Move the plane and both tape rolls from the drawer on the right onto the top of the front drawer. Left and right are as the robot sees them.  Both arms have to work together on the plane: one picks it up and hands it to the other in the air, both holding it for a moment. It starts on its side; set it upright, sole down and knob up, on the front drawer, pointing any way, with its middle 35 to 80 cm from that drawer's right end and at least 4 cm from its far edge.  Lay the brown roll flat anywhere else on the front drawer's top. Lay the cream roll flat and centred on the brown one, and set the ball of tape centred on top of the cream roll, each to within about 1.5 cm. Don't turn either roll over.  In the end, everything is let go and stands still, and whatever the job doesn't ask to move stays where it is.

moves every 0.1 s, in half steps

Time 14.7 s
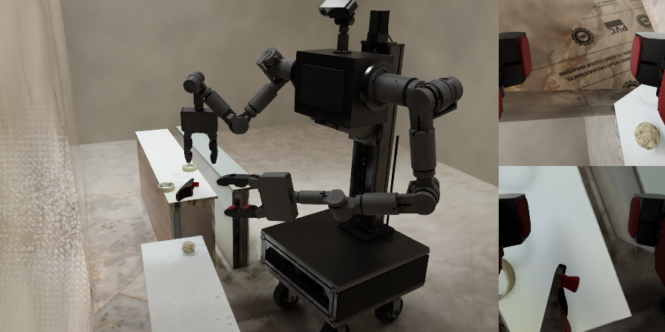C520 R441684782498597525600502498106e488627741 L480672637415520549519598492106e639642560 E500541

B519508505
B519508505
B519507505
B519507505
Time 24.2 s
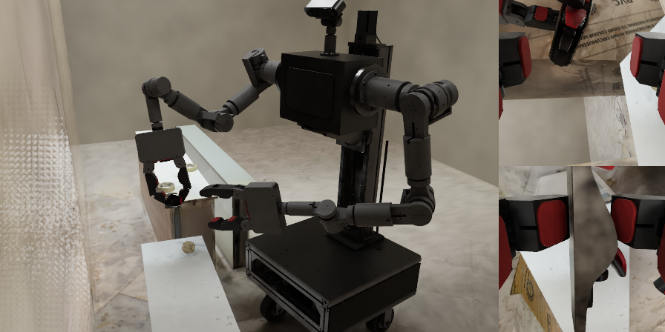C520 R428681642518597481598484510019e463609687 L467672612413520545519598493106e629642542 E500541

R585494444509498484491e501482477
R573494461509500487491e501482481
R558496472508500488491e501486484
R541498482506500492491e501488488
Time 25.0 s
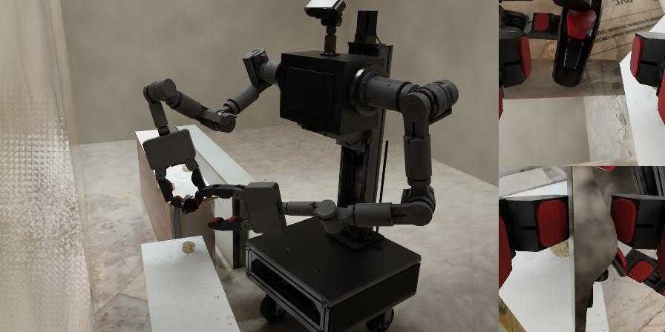C520 R444680634528595488596473509019e463605682 L467672611413520545519598493106e629642542 E500541

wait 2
L493502503498500499500e493500503
L478506511494498501500e478502514
L455512523487498505500e461504532
L442514535483500503500e444500539
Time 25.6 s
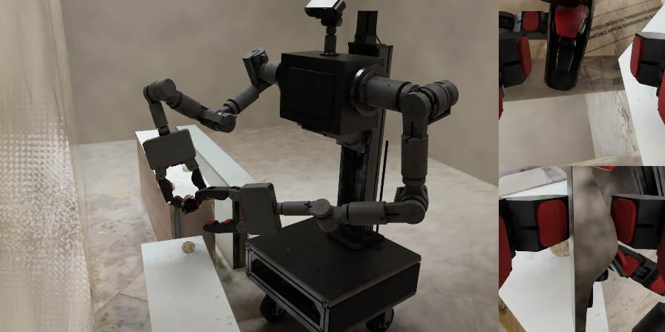C520 R444680633528595488596473509019e463605682 L461676614412523542518597485106e624642547 E500541

L438512544482502502500e432496538
L440510548481504504500e434492547
L446506550483504503500e441490547
L458502544486504503500e452490537
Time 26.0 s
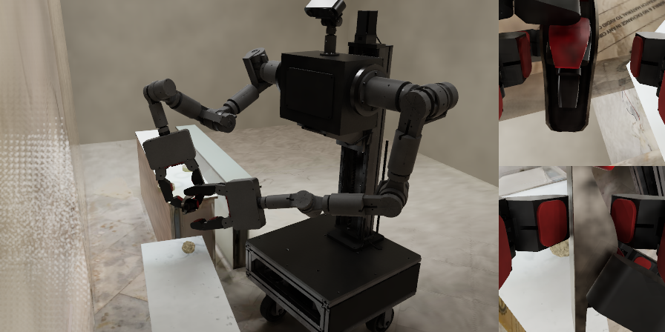C520 R444680634528595488596473509019e463605682 L449678624413527541516595472106e611641555 E500541

L475498529492502502500e471492521
L490496510e488496506
hold
hold
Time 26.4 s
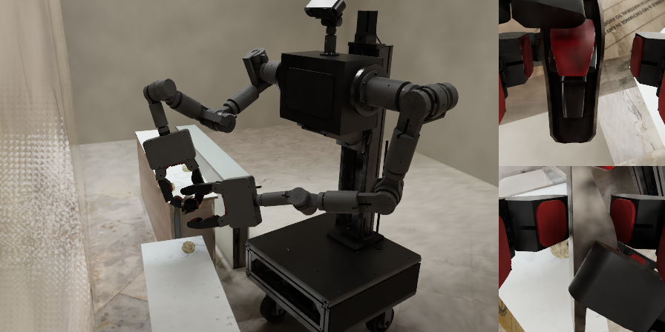C520 R444680634528595489596473509019e463605682 L446678625413528541516594470106e608640557 E500541

hold
hold
L499500502497500501460
L499500502497500501460
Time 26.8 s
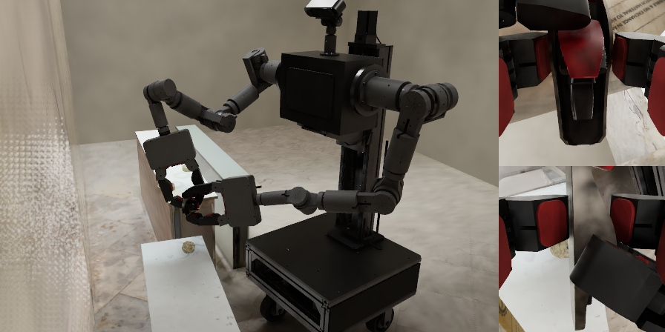C520 R444680634528595489596473509020e463605682 L446677626413527541515594470067e607640557 E500541

L502500501500500500460
L500500500500500500460
L500502500499500502460
L500500500499500502464
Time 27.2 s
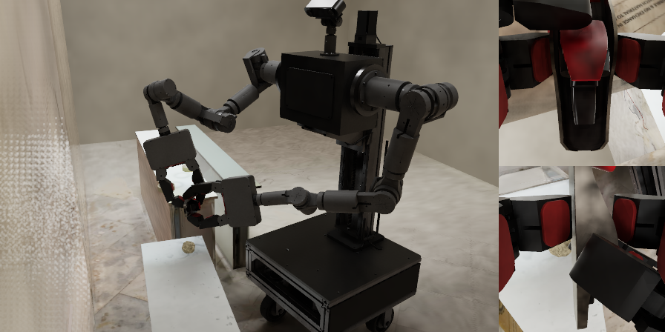C520 R444680633528595488596473511022e463605682 L446677626413527541516594470045e608640558 E500541

L500500500498502499465e496500492
L500500500500502500465
hold
hold
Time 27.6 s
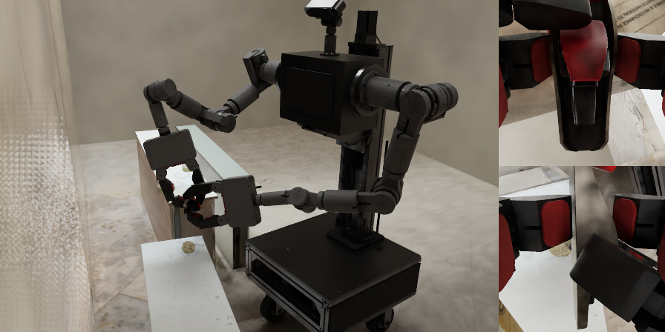C520 R445680633528595488596473510021e463605682 L446677626413527541515594470045e607640557 E500541

hold
hold
hold
R500500500500500500540
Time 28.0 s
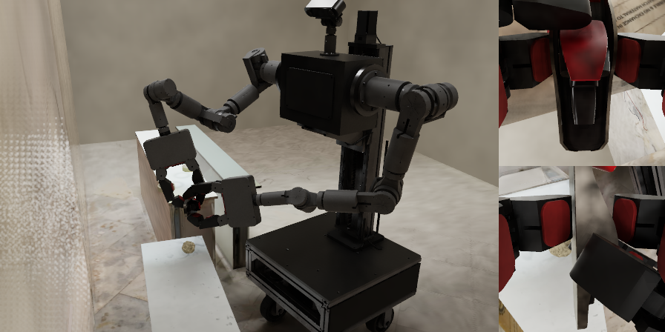C520 R444680633528595488596473510022e463605682 L446677626413527541515594470045e607640557 E500541

R500500500500500500540
R500500500500500500540
R500500500500498500540 L500500500501498498471
R498500499500498500540 L500498500501498498474
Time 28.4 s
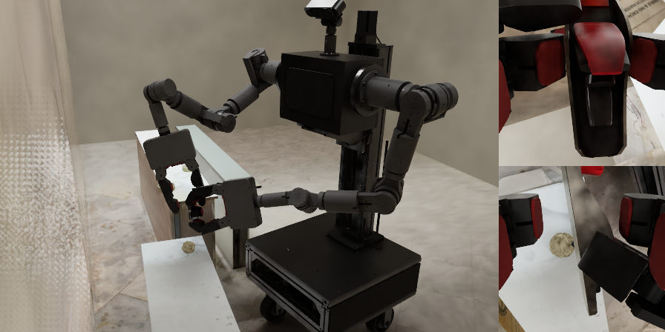C520 R444680634528595489596473509097e463605682 L447680626413529541516593468036e608640558 E500541

R500500500500498500517 L499496502503500499474
R502500501500500500507 L499498502503500499474
hold
hold
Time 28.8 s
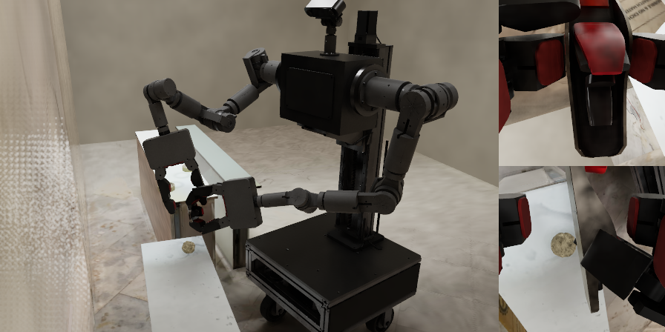C520 R443679634527595488596474509106e463605682 L447680626413529541517594469036e608640558 E500541

hold
hold
R496488502
R493476503
R492474504
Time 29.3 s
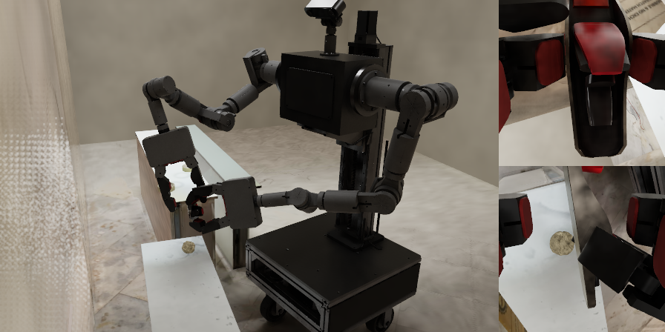C520 R443677634528595489596473510106e462603682 L447679626413529541517594469036e608640558 E500541

R491474503
R493480503e481486516
R493480503e479486520
R493476503
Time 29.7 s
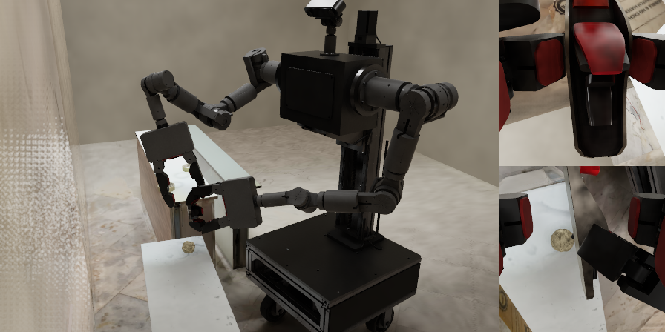C520 R442673635528595489596473510106e459600684 L447679626413529541517594470036e608640558 E500541

R492472502
R491472503
R493480503
R496492499e489494512
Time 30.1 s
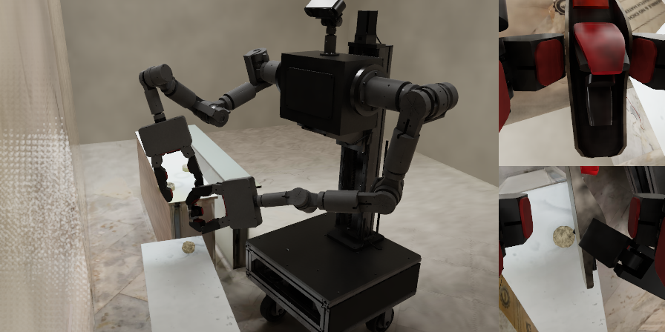C520 R441667635528595489596473510106e457597683 L447679626413529541517594469036e608640558 E500541

Re491498513
hold
hold
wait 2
L496502488501498498490e500500500
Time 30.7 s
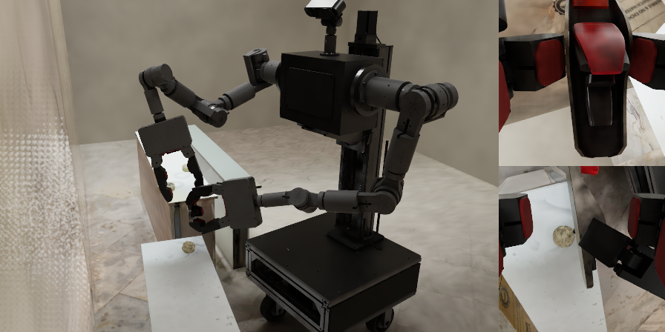C520 R441667635528595489596473509106e455596685 L447679626413529541517594469036e608640557 E500541

L482512456506490492490e495498494
L467528411515478481490e484496484
L456538370524466475490e477492477
L453544339532458468490e471490472
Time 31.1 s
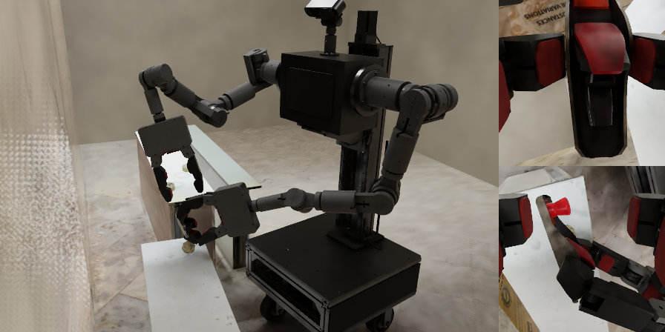C520 R440667635528595488596473509106e455596685 L441685609412535531531593482036e605639555 E500541

L458548318537452465490e464486468
L472552308543444462490e463482462
L488550307548440463490e460478460
L504546311551436465490e459474457
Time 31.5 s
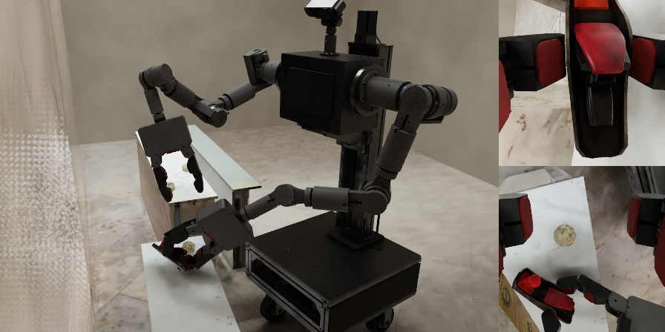C520 R440667635528595488596473509106e455596685 L436696569416554509554580527036e597635547 E500541

L522540331553434466490e459472457
L536532357554436467490e458468459
L548522385553438469490e460466460
L554512411551442472490e463464462
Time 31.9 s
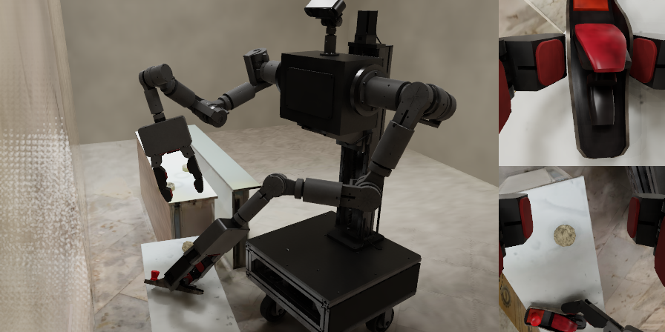C520 R440667635528595488596473509106e455596685 L445703535433574495540541582037e588628537 E500541

L556502437547446474490e467466467
L556496461541452475490e469466471
L550490476535460481490e474470475
L542486488529468483490e482476480
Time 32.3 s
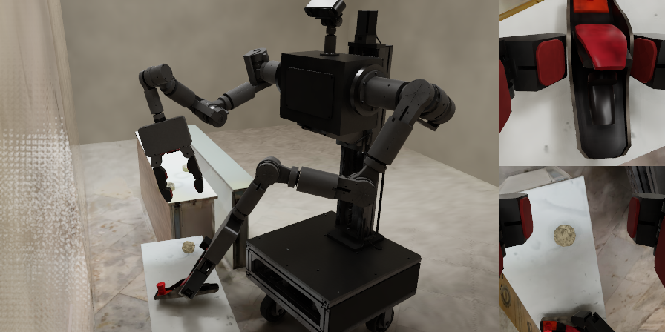C520 R440667635528595488596473509106e455596685 L457702528448585498514511598037e582622532 E500541

L533488494521478488490e486480485
L518492498512486494490e494490491
L507498500504494498490e497496498
hold
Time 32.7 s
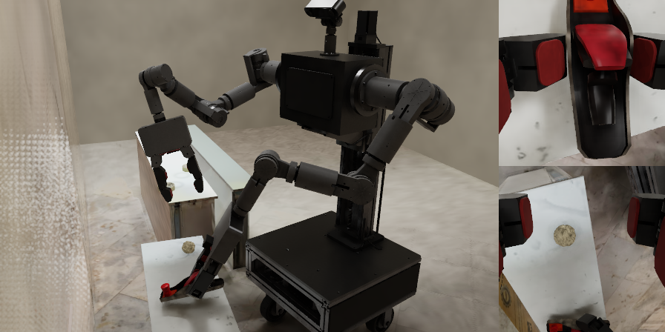C520 R440667635528595488596473509106e455596685 L460701527451587500506503600037e581620530 E500541

hold
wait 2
L500512500
L498524499
L500528500
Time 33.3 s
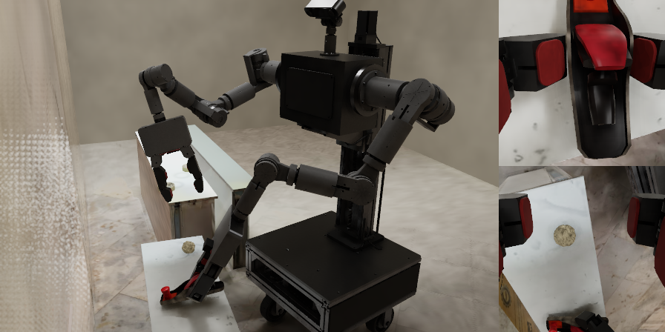C520 R440667635528595488596473509106e455596685 L460703527452587500505503600037e581620530 E500541

L502528501e505498482
L500522500e505494479
L499520497
L501526498
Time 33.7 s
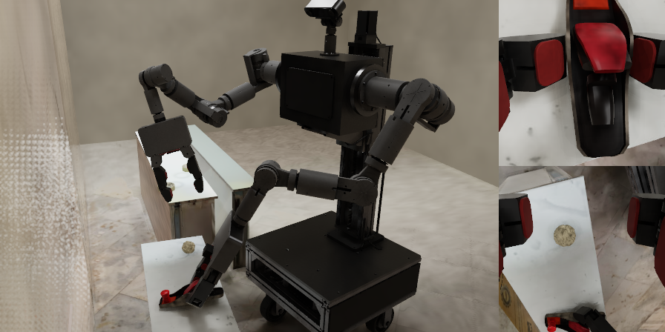C520 R440667635528595488596473509106e455596685 L460708527451587500505503600035e582620528 E500541

L502516501
L502508501501500498476
L500510500500500500477e500492486
L500506500500500500540e503496485
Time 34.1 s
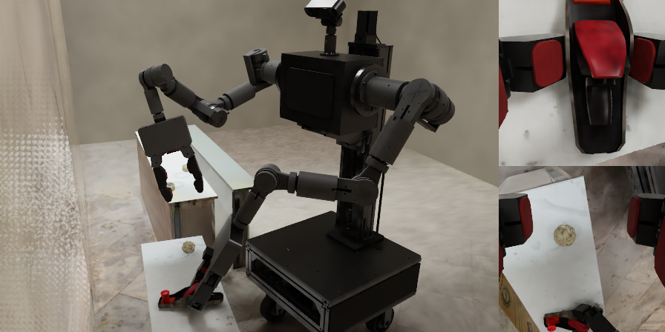C520 R440667635528595488596473509106e455596685 L460711527451587500505503600033e582620527 E500541

L502502497500500500540
L503502499500500500540
L502502501500500500538
L503502499500500500540
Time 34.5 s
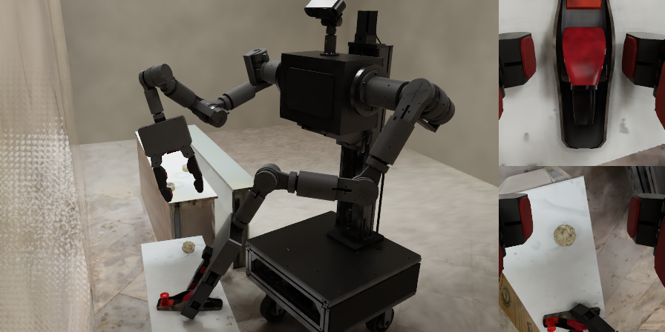C520 R440667635528595488596473509106e455596685 L459710527450587500505503600095e582619527 E500541

L501502498501500498514
L502502501501500498517
L502500501500500500508
hold
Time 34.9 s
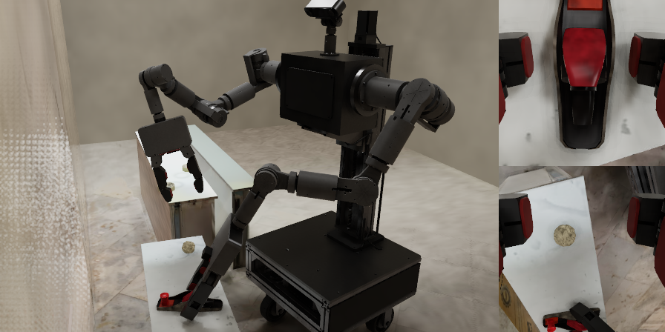C520 R440667635528595488596473509106e455596685 L459710527450587500505503600106e582619526 E500541

hold
hold
L503488499
L507478500
L512474501
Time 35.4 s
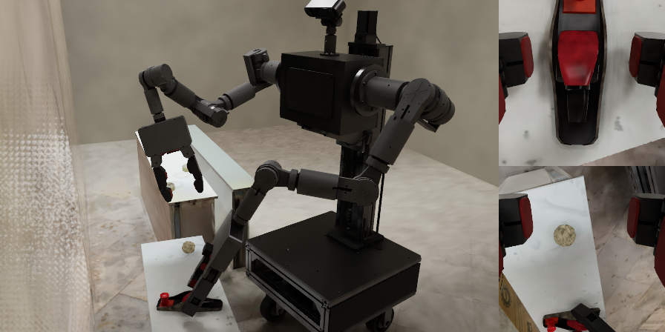C520 R440667635528595488596473509106e455596685 L459706528450587501506502600106e583619526 E500541

L513474499
L511474498
L508480498
L508480498e504494483
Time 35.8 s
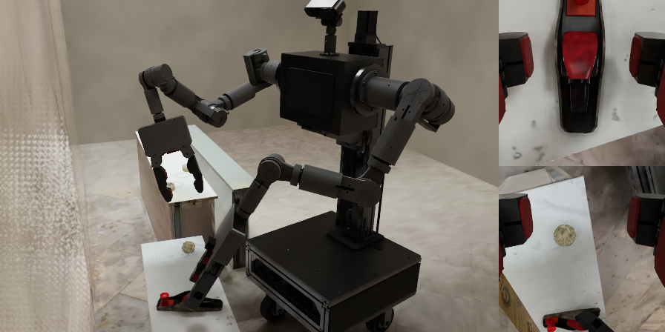C520 R440667635528595488596473509106e455596685 L461702528450587501506503600106e583619525 E500541

L510478500e505494482
L511474498
L511472498
L511476498
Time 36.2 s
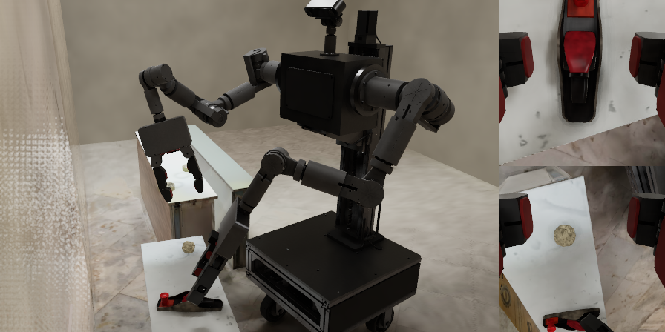C520 R440667635528595488596473509106e455596685 L464696528450587501506502600106e584619522 E500541

L507480500
L506490499
hold
hold
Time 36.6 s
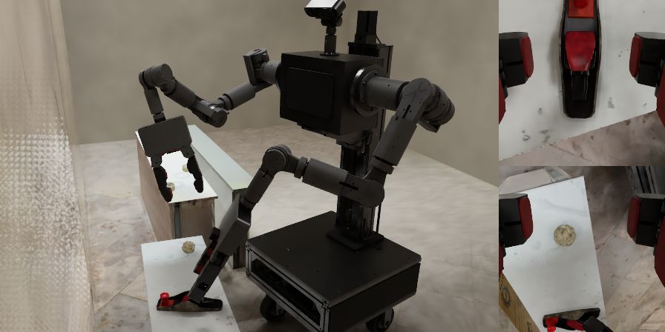C520 R440667635528595488596473509106e455597686 L464694528450587501506502600106e585618521 E500541

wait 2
R487512515499502502500e499510512
R447548558501506506500e495530538
R399590625506512512500e493550570
R370618702513516516500e496566604
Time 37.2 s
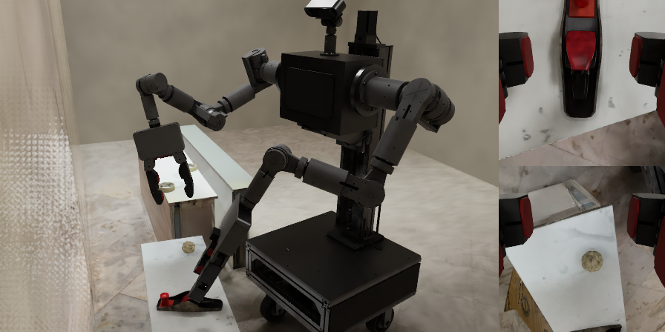C520 R429677647523597488597478505106e455602693 L465694528450587501505502600106e585618521 E500541

R364628776522518520500e504570627
R425574679516512511500e507540578
R438558708522508513500e510532580
R426562810534506518500e524542618
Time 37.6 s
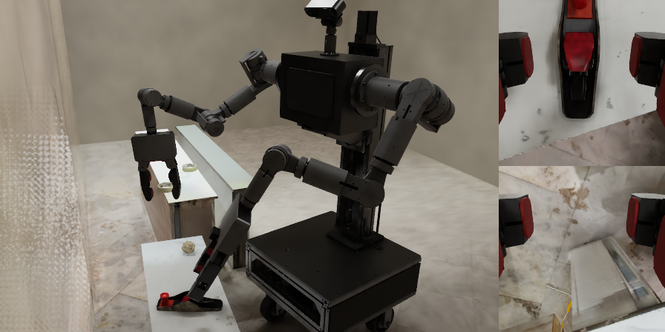C520 R405698703508600504600492494106e457614716 L465694528450587501506502600106e585618521 E500541

R458534719525508510500e514522578
R476510695524504507500e516514567
R480502731530500509500e524516579
R490494683524502507500e520510560
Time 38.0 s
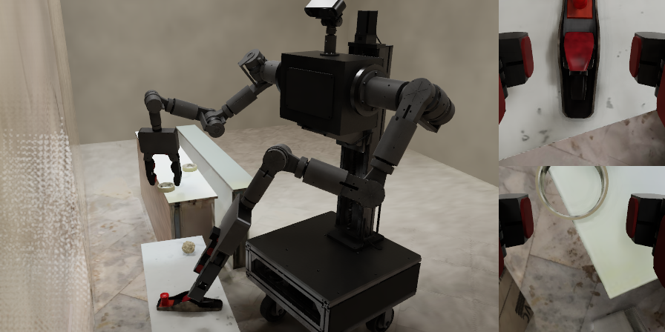C520 R400701750503597524599500490106e460618732 L464694528450587501506502600106e585618521 E500541

R500496570510502502500e508504523
R500498510
hold
hold
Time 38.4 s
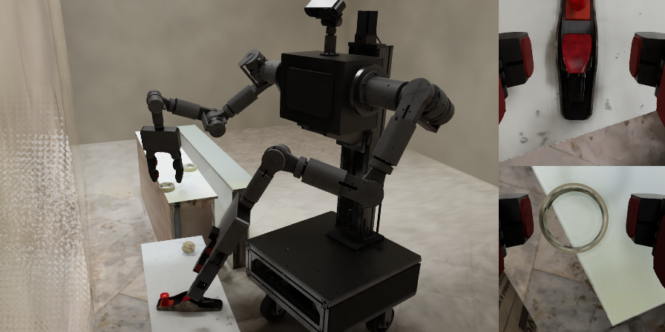C520 R401700756502596526599501489106e462618735 L464694529450587501506502600106e584618521 E500541

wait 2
R494512498
R489522498
R489518498
R494520498
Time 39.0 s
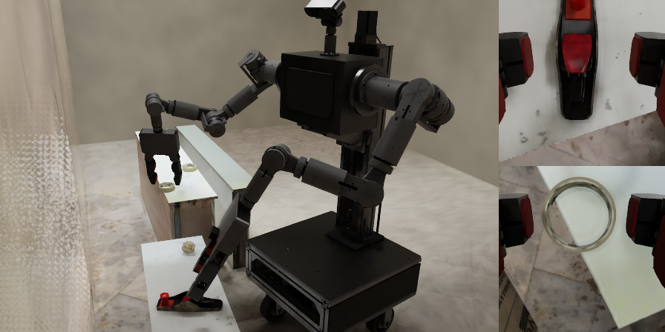C520 R399704755502597526599501489106e461618735 L464694529450587501506502600106e584618521 E500541

R498526499
R500526500
R500522500
R500514500
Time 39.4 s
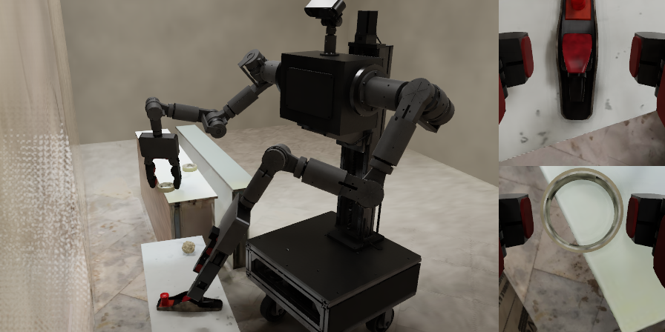C520 R398708755502597526599501489106e462619734 L464694529450587501506502600106e584618521 E500541

R500508500
R500508500
R500506500498500499460
R500502500498500499460
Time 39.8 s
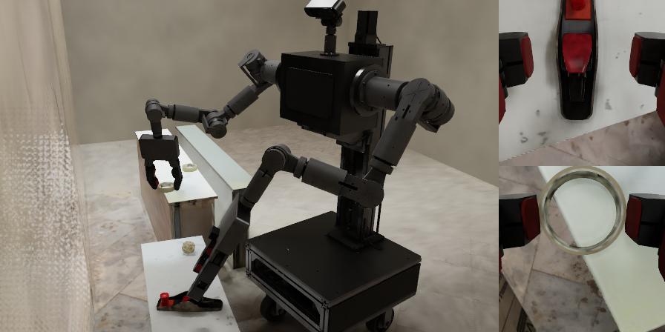C520 R398710755502597526599500490076e462619734 L464694529450587501506502600106e584618521 E500541

R502500501500500500460
R500500500500500500460
R500500500500500500460
R499500502500500500460
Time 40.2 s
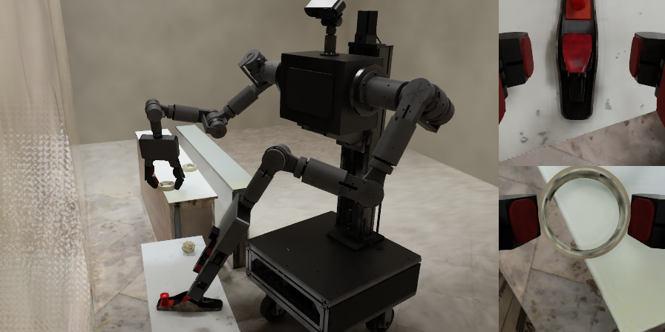C520 R398710755503597526599500490065e462619734 L464694529450587501506502600106e584618521 E500541

R500500500500500500460
R500488500
R500476500
R500472500
R500472500
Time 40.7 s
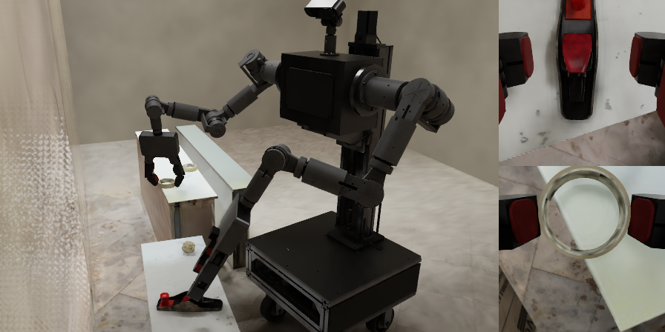C520 R399706755503597525599500489065e461618735 L464694529450587501506502600106e584618521 E500541

R500472500
R500472500
R499484502
R499496502
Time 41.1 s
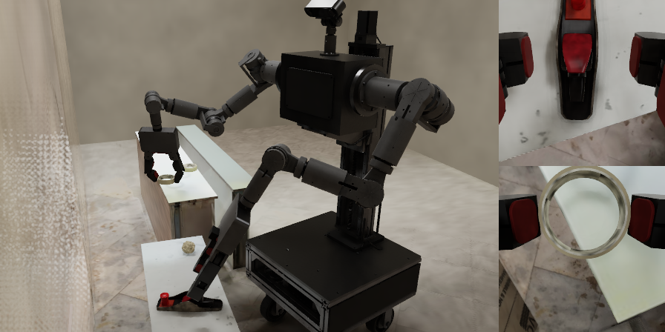C520 R399701755503597525599500489065e460617734 L464694529450587501506502600106e584618521 E500541

hold
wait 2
R495502487500494500490e501502496
R481508446498476499490e499502480
R467512393497452498490e497502462
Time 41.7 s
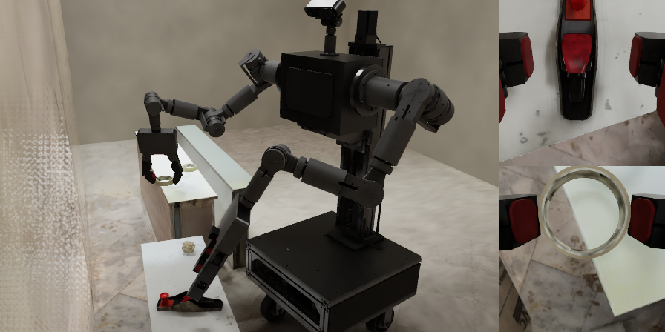C520 R396702748500597525600500502065e460617731 L464694529450587501506502600106e584618521 E500541

R457516337494432498490e497500444
R459518290494416498490e497498430
R474514252494402498490e499494417
R496508223494394498490e503490407
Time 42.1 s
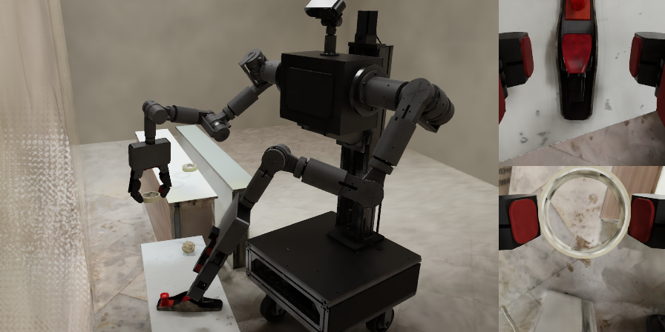C520 R389705701487598517577499564065e460616716 L464694529450587501506502600106e584618521 E500541

R522502210496390499490e507484401
R551494206496390502490e515482401
R578488224497394505490e520480407
R595484252498402506490e523478417
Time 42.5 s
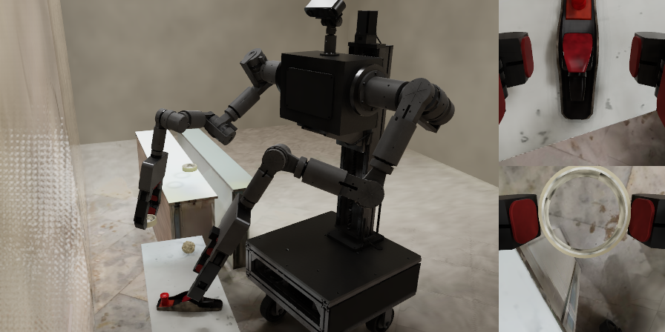C520 R401704640478597500507502600065e463613696 L464694528450587501506502600106e584618521 E500541

R602484291501412506490e523476424
R596484333500428507490e524480437
R577488381501448506490e521486456
R547492435501470503490e511490474
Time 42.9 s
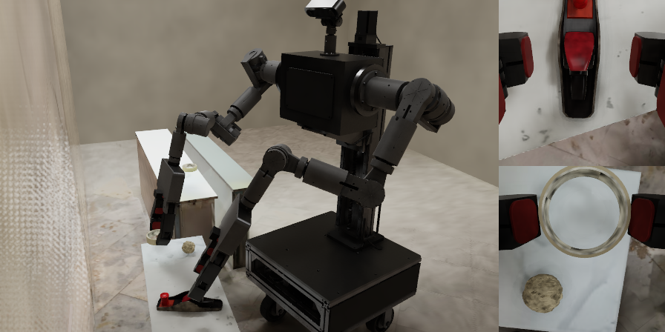C520 R420701608477597489459500591065e467609684 L465694528450587501506502600106e585618521 E500541

R517496475499488502490e503496492
R502500497
hold
hold
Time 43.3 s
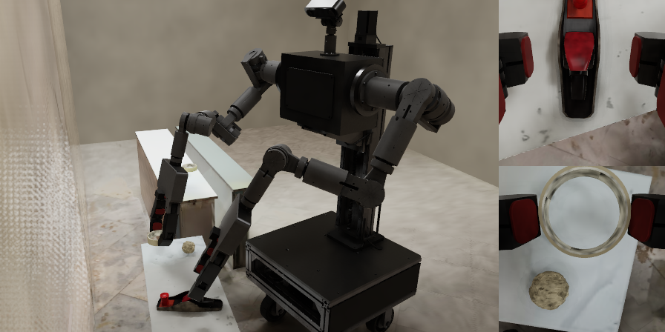C520 R420700606476596488457500590065e467609683 L465694528450587501506502600106e585618521 E500541

hold
R502510504
R506520509
R508526513
R506524512
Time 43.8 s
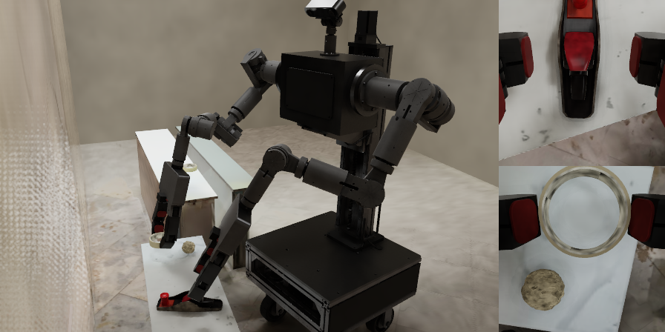C520 R421704608476596488457500590065e468611685 L465694528450587501506502600106e585618521 E500541

R503522507
R500522500
R500514500
R500508500
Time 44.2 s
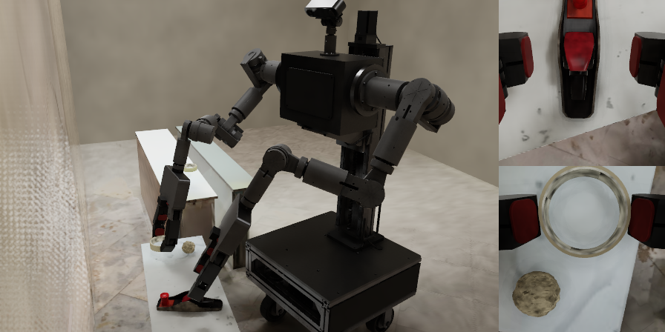C520 R422708609476596488457500590065e469613686 L464694528450587501506502600106e585618521 E500541

R500508500e494492498
R500504500501500498540e494492498
R500502500501502498540
R500500500500500500540
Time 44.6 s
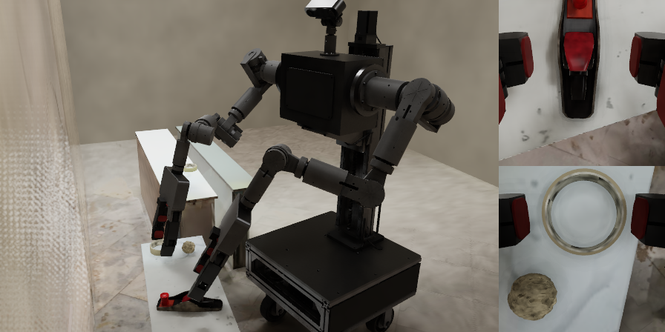C520 R421709609476597489457499590100e468612686 L464694528450587501506502600106e585618521 E500541

R501500498500500500508
R500500500500500500519
hold
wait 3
R500488500
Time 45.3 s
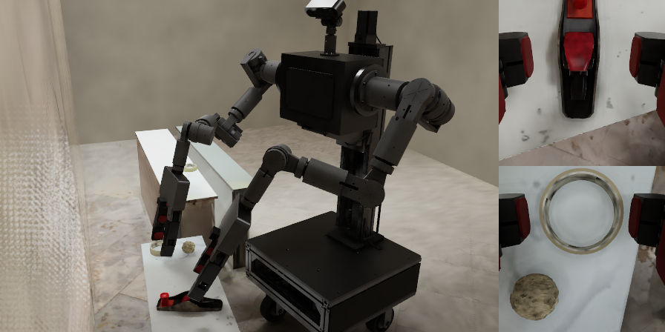C520 R421709609476597489457500590106e468612686 L464694528450587501506502600106e585618521 E500541

R500476500
R500474500
R500472500
R499472502
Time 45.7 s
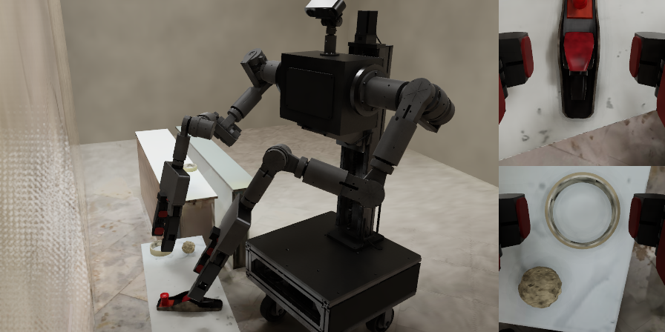C520 R422703609477597489457500590106e467611686 L464694528450587501506502600106e585618521 E500541

R500472500
R500480500
R500492500
hold
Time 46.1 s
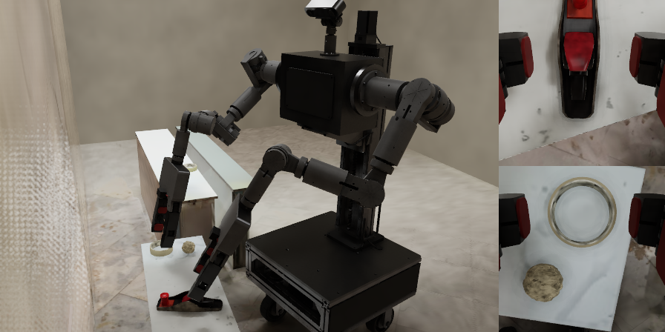C520 R422700609476597489457500590106e466609685 L464694528450587501506502600106e585618521 E500541

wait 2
R493500507500504500500e499500502
R472502527500512500500e495502511
R442506555500522500500e488506524
R417510588498534499500e484510537
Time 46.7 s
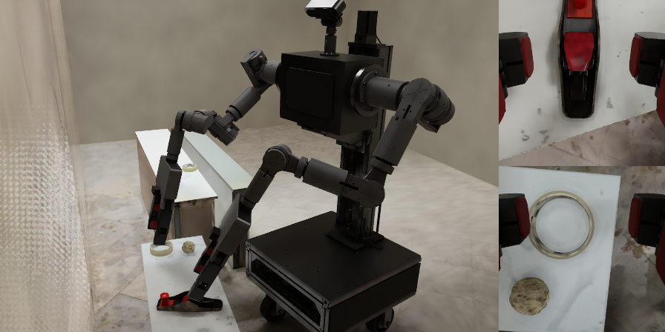C520 R416700614476597490465501594106e465610688 L464694528450587501506502600106e585618521 E500541

R400514623499544497500e480514550
R388516658499554497500e479514558
R385516690501562498500e478514570
R390518723501566498500e481514577
